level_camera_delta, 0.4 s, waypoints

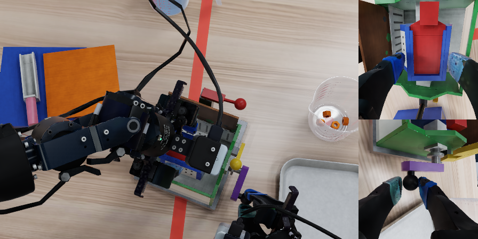R 103 860 170, -34 57 75, 28 -70 66, 19. L 7 817 238, 38 92 10, -36 25 -90, 52. Camera 913, 0 94 33, 100 0 0

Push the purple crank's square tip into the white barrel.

R496499501501501500497 L484473500501501496512
